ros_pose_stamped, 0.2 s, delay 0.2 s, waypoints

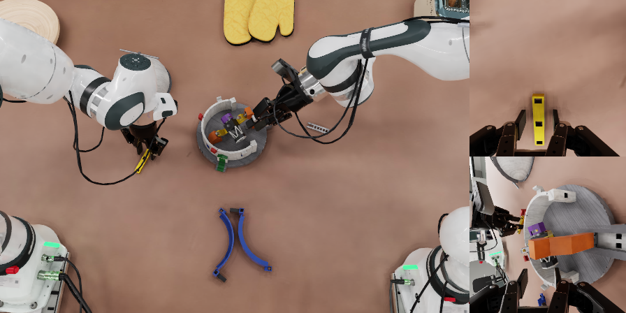R 362 -49 107, -35 73 -59, 22 -54 -81, 42. L 299 263 14, -23 9 -97, -35 -94 0, 42. Camera -143 -27 1090, 38 3 -92, 6 -100 0
right_pose: {position: {x: 0.3623, y: -0.0494, z: 0.1069}, orientation: {x: -0.872, y: -0.183, z: 0.109, w: 0.441}}
right_gripper: {position: 0.0424}
left_pose: {position: {x: 0.2986, y: 0.2628, z: 0.0145}, orientation: {x: -0.976, y: 0.176, z: 0.122, w: 0.024}}
left_gripper: {position: 0.0424}

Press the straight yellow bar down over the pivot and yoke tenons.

right_pose: {position: {x: 0.3630, y: -0.0486, z: 0.1071}, orientation: {x: -0.872, y: -0.184, z: 0.109, w: 0.439}}
right_gripper: {position: 0.0427}
left_pose: {position: {x: 0.2974, y: 0.2642, z: 0.0163}, orientation: {x: -0.975, y: 0.182, z: 0.127, w: 0.024}}
left_gripper: {position: 0.0421}
